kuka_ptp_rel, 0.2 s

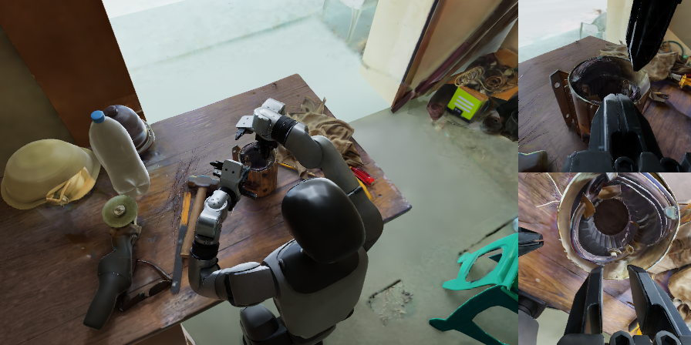R joints -127 -17 122 61 73 79 72, 347 -67 172, 6 4 -100, 63 -77 0, 21. L joints -39 30 -6 -31 -47 62 -10, 325 4 167, 60 -76 -24, -78 -62 1, 0. Camera -216 217 973, 52 -24 -82, -42 -91 0

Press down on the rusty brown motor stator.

R: PTP_REL {A1 0.11, A2 0.23, A3 0.33, A4 0.38, A5 -0.29, A6 -0.17, A7 0.66}
R: GRIP(19.8)
L: PTP_REL {A1 0.05, A2 0.00, A3 -0.02, A4 0.01, A5 0.05, A6 -0.04, A7 -0.04}
